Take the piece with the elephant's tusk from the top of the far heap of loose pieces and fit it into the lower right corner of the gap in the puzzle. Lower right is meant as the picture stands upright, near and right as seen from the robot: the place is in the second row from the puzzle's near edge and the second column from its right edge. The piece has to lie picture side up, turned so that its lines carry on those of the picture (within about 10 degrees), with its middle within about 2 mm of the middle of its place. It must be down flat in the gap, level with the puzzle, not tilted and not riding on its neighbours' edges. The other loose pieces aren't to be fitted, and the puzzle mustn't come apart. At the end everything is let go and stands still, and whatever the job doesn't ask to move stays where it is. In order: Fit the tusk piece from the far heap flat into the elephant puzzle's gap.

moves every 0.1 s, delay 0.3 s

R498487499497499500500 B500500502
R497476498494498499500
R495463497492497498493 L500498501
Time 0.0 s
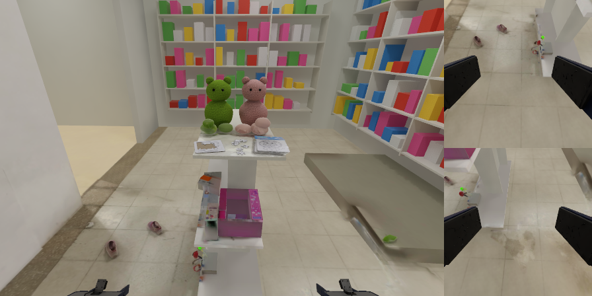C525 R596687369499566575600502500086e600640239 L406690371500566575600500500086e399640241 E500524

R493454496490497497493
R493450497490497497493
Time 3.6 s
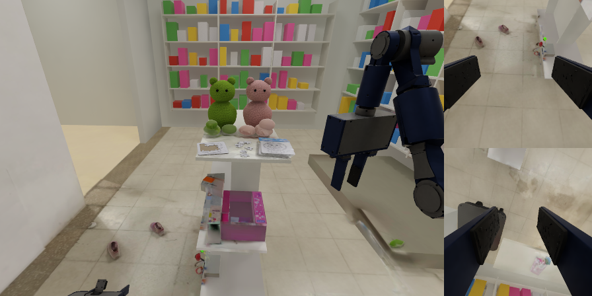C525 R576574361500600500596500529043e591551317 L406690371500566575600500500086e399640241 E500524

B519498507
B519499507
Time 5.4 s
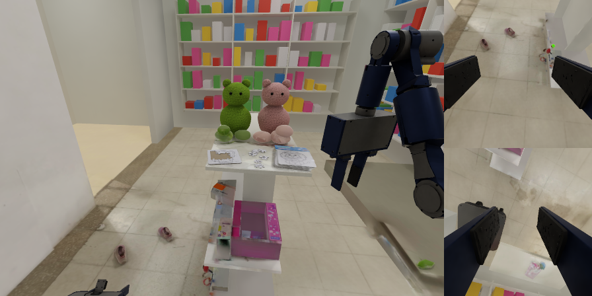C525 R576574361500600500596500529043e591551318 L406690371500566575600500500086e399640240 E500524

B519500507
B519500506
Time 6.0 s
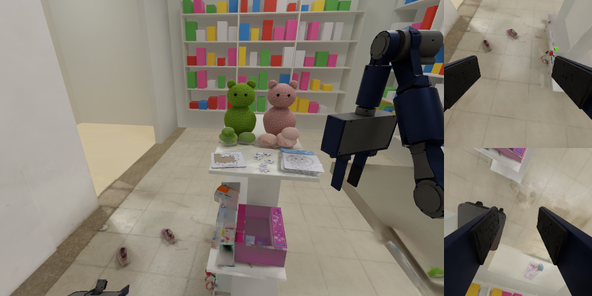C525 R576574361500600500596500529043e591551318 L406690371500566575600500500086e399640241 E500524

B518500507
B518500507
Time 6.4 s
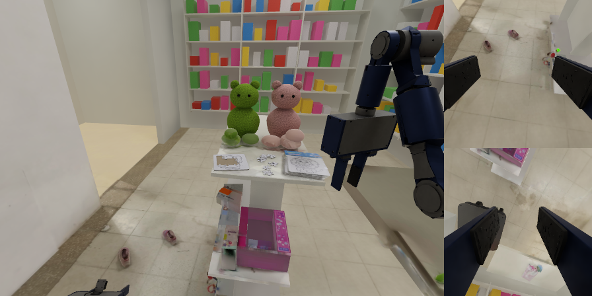C525 R576574361500600500596500529043e591551318 L406690371500566575600500500086e399640241 E500524

B519500506
B519500507
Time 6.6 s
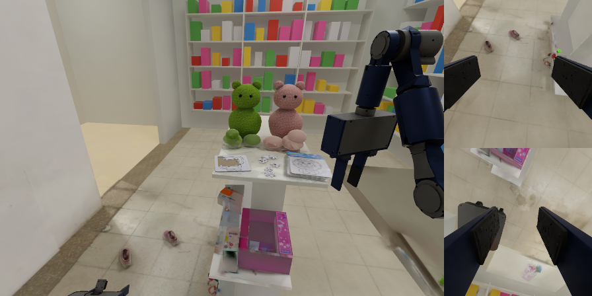C525 R576574361500600500596500529043e591551318 L406690371500566575600500500086e399640241 E500524

B519500507
B519500507
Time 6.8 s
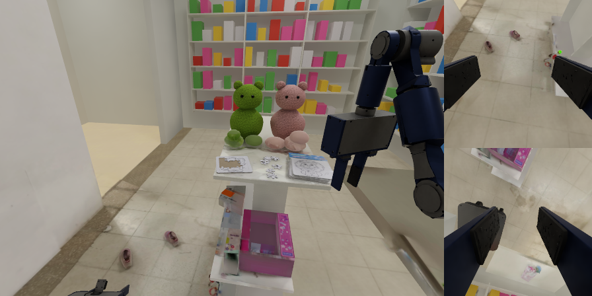C525 R576574361500600500596500529043e591551317 L406690371500566575600500500086e399640241 E500524

B519501507
B518501507
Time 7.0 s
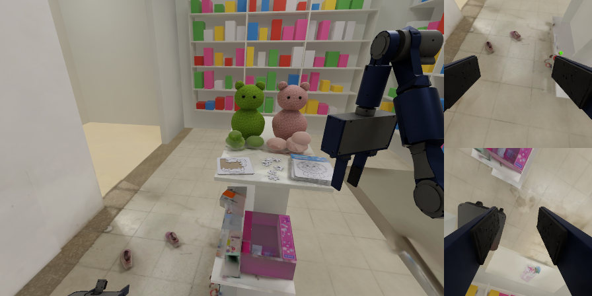C525 R576574361500600500596500529043e591551317 L406690371500566575600500500086e399640241 E500524

B518500507
B518500506
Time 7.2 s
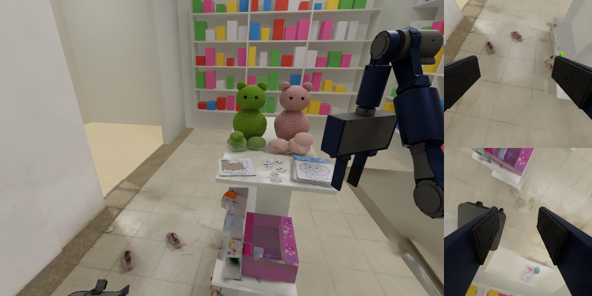C525 R576574361500600500596500529043e591551317 L406690371500566575600500500086e399640241 E500524

B519500506
B519500507
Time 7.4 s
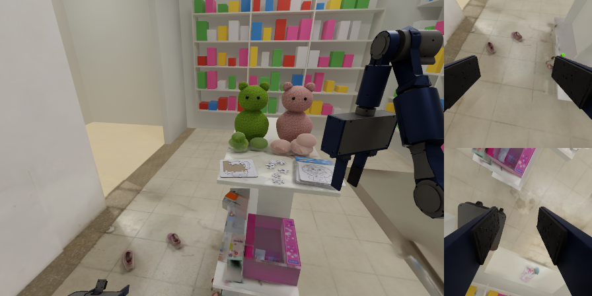C525 R576574361500600500596500529043e591551317 L406690371500566575600500500086e399640241 E500524

B519500507
B519500507
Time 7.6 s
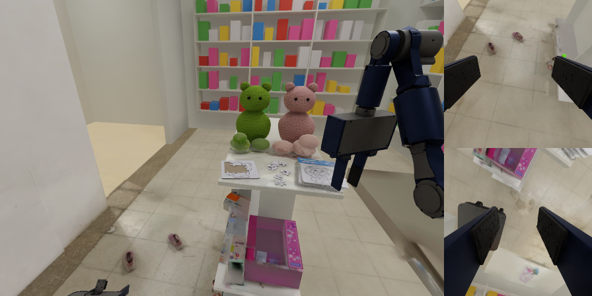C525 R576574361500600500596500529043e591551318 L406690371500566575600500500086e399640241 E500524

B519500507
B519500507
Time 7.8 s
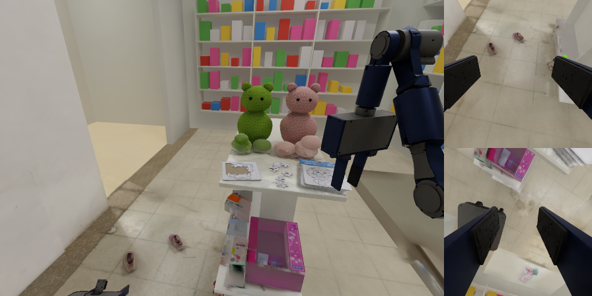C525 R576574361500600500596500529043e591551317 L406690371500566575600500500086e399640241 E500524

B519500507
B519500507
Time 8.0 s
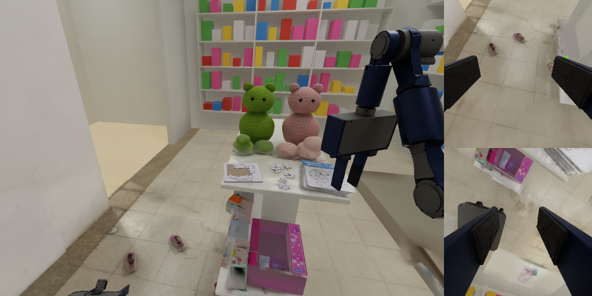C525 R576574361500600500596500529043e591551318 L406690371500566575600500500086e399640241 E500524

B519500506
B519500506
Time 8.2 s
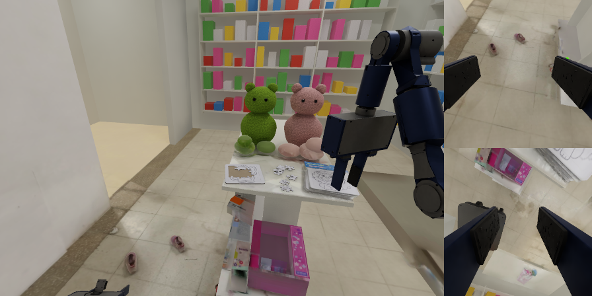C525 R576574361500600500596500529043e591551317 L406690371500566575600500500086e399640241 E500524

B519500507
B519500507
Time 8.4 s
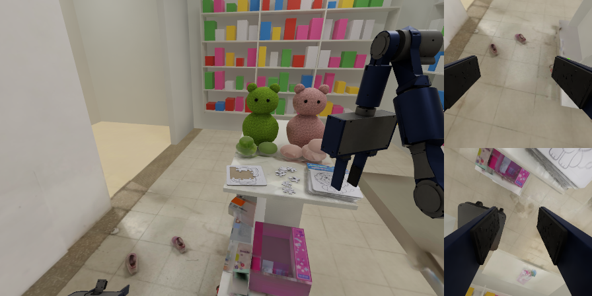C525 R576574361500600500596500529043e591551317 L406690371500566575600500500086e399640241 E500524

B518500507
B518500507
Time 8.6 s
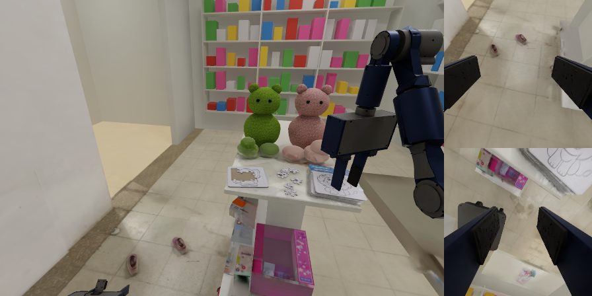C525 R576574361500600500596500529043e591551318 L406690371500566575600500500086e399640241 E500524

B518500507
B519500506
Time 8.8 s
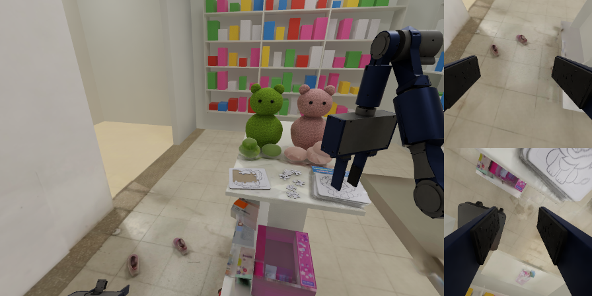C525 R576574361500600500596500529043e591551317 L406690371500566575600500500086e399640241 E500524

B519500506
B519501507
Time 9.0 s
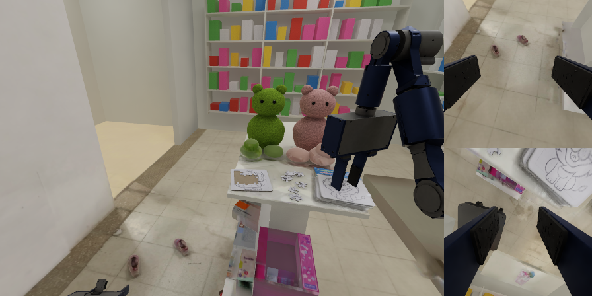C525 R576574361500600500596500529043e591551318 L406690371500566575600500500086e399640241 E500524

B519501507
B519500507
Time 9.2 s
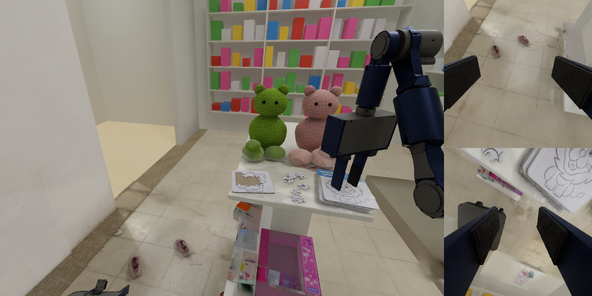C525 R576574361500600500596500529043e591551318 L406690371500566575600500500086e399640241 E500524

B519500507
B519500507
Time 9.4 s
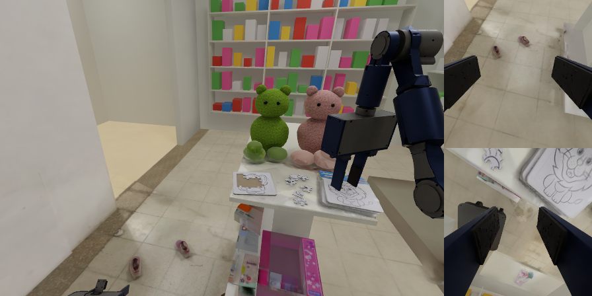C525 R576574361500600500596500529043e591551317 L406690371500566575600500500086e399640241 E500524

B519500507
B519500507
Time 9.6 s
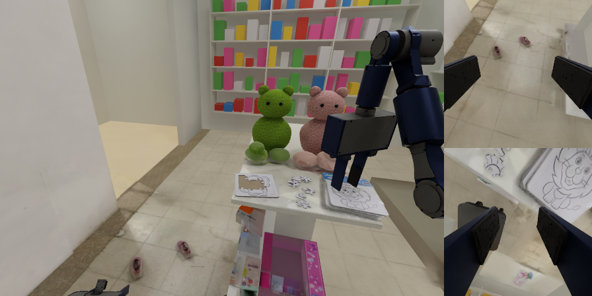C525 R576574361500600500596500529043e591551318 L406690371500566575600500500086e399640241 E500524

B519500507
B519500506
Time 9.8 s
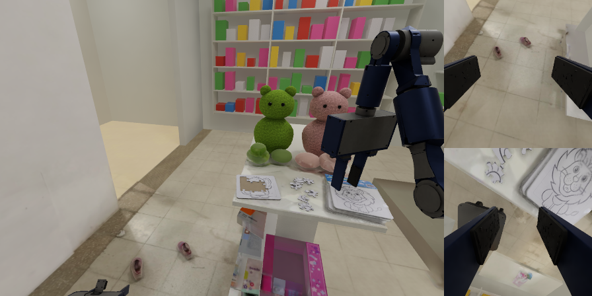C525 R576574361500600500596500529043e591551318 L406690371500566575600500500086e399640241 E500524

B518500506
B518500507
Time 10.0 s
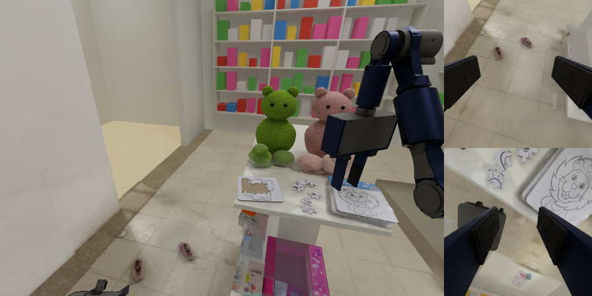C525 R576574361500600500596500529043e591551317 L406690371500566575600500500086e399640241 E500524

B518500507
B519500507
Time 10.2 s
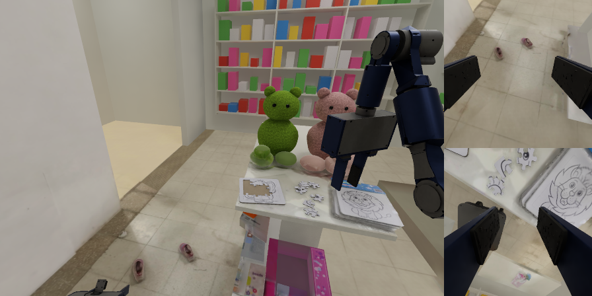C525 R576574361500600500596500529043e591551317 L406690371500566575600500500086e399640240 E500524

B519500507
B519500507
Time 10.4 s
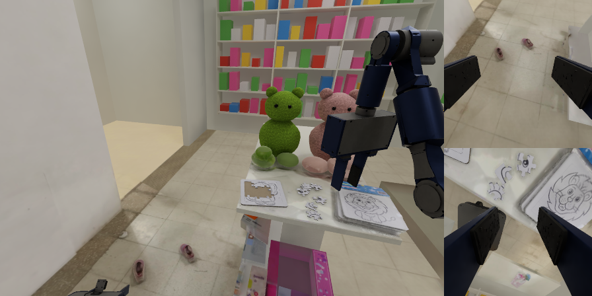C525 R576574361500600500596500529043e591551318 L406690371500566575600500500086e399640241 E500524

B519500507
B519500507
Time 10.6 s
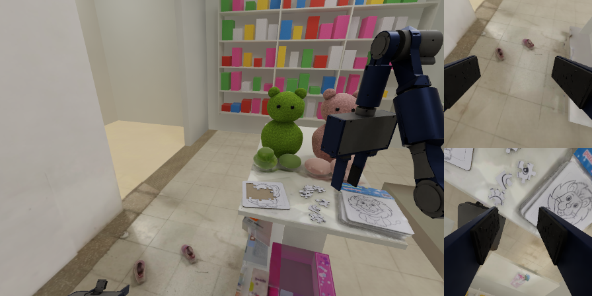C525 R576574361500600500596500529043e591551317 L406690371500566575600500500086e399640241 E500524

B519500506
B519500506
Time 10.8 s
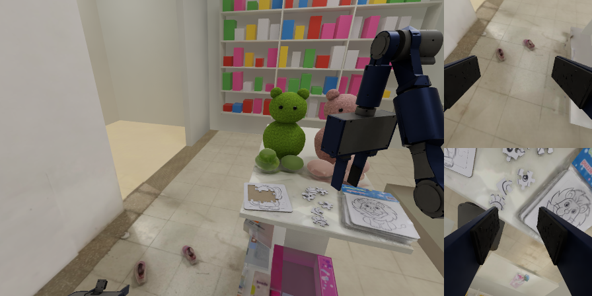C525 R576574361500600500596500529043e591551317 L406690371500566575600500500086e399640241 E500524

B519500506
B519500507
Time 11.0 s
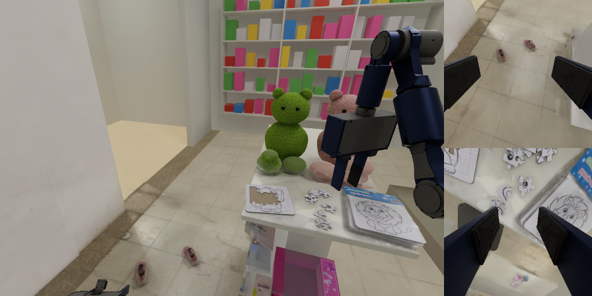C525 R576574361500600500596500529043e591551317 L406690371500566575600500500086e399640241 E500524

B519500507
B519500507
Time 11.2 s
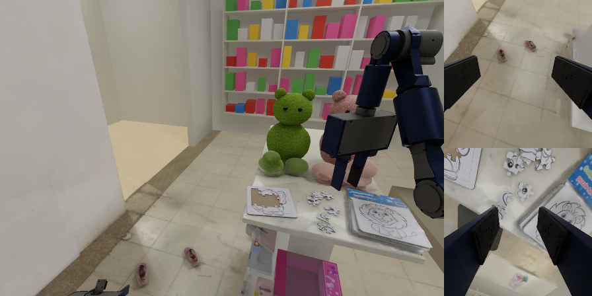C525 R576574361500600500596500529043e591551318 L406690371500566575600500500086e399640241 E500524

B519500507
B519500507
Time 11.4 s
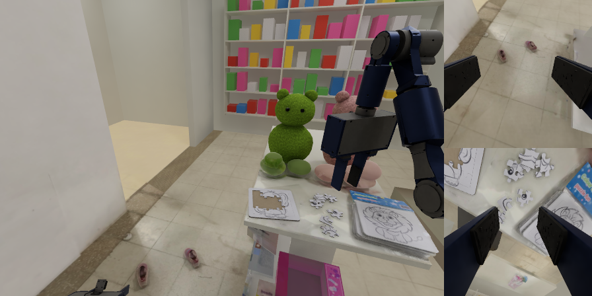C525 R576574361500600500596500529043e591551317 L406690371500566575600500500086e399640241 E500524

B514500505
B509500503
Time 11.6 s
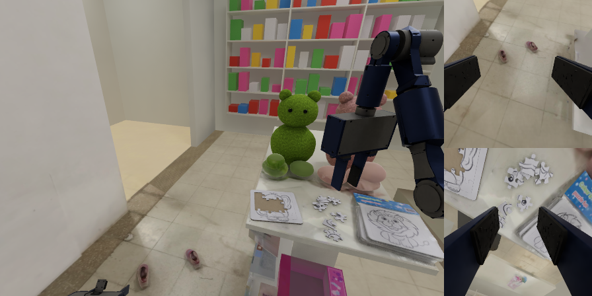C525 R576574361500600500596500529043e591551318 L406690371500566575600500500086e399640241 E500524

hold
hold
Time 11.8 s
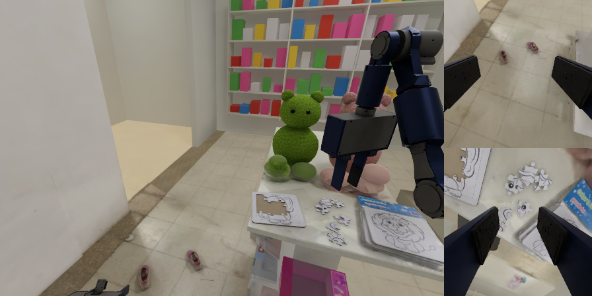C525 R576574361500600500596500529043e591551317 L406690371500566575600500500086e399640240 E500524

hold
hold
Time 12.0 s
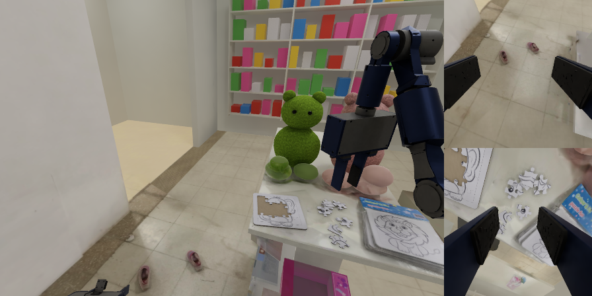C525 R576574361500600500596500529043e591551317 L406690371500566575600500500086e399640241 E500524

R502502502500496500500
R504504505500491500500
R505506507500487501500
R506508508500485501500
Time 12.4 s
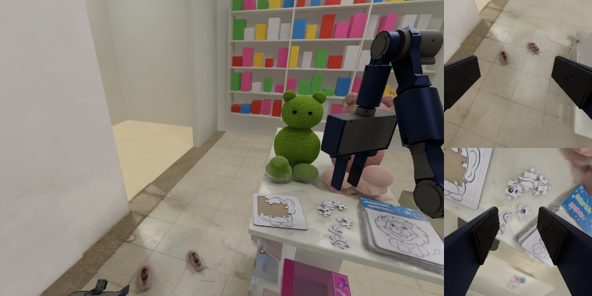C525 R576574361500600500595500530043e591551317 L406690371500566575600500500086e399640241 E500524

R504505505500492500500
R504504505500491500500
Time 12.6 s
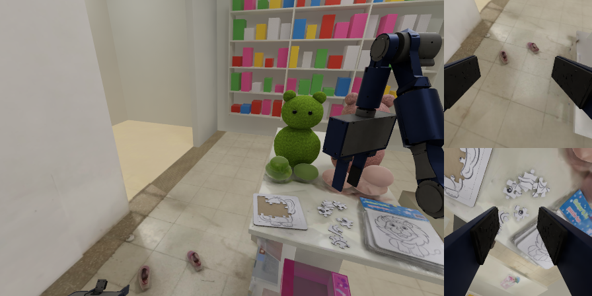C525 R577575362500600499592500538043e592551317 L406690371500566575600500500086e399640241 E500524

R506507507500485500500
R504505505500491500500
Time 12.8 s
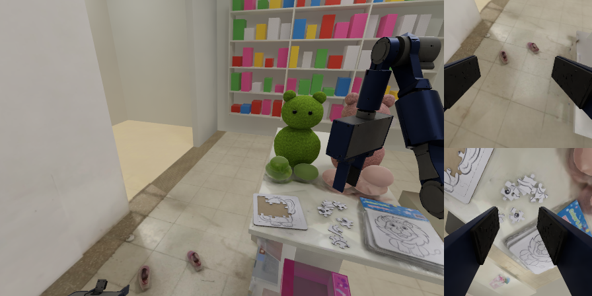C525 R578576364500600500588500547043e594551317 L406690371500566575600500500086e399640241 E500524

R503506505500492500500
R505509507500486500500
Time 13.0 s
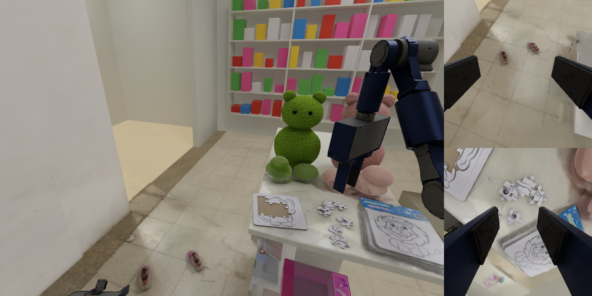C525 R579578365500600499583500555043e594551317 L406690371500566575600500500086e399640241 E500524

R504505504500491500500
R503506503500491500500
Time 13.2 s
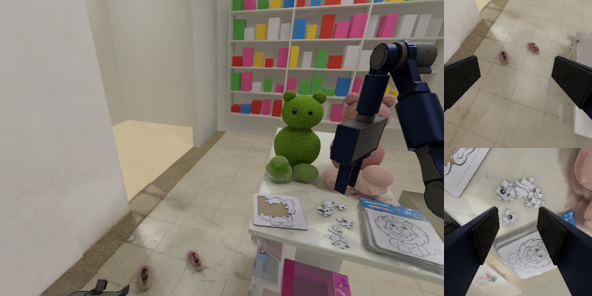C525 R580579366500600499579500561043e595551317 L406690371500566575600500500086e399640241 E500524

R504510506500485500500
R503506504500492500500
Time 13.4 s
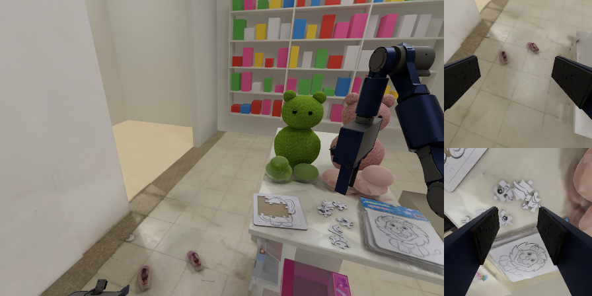C525 R581580367500600500573500568043e596552317 L406690371500566575600500500086e399640241 E500524

R503506503500492500500
R503509505500486500500e509501499
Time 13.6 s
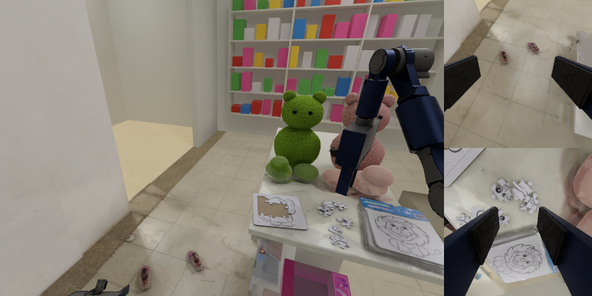C525 R582582368500600500567500574043e597552317 L406690371500566575600500500086e399640241 E500524

R502507503500491500500e508500499
R503506502500492500500
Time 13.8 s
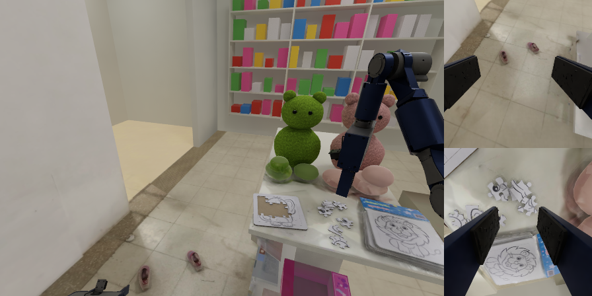C525 R582583369500600500562500579043e598552317 L406690371500566575600500500086e399640241 E500524

R503508503500489500500
R502508503500490500500
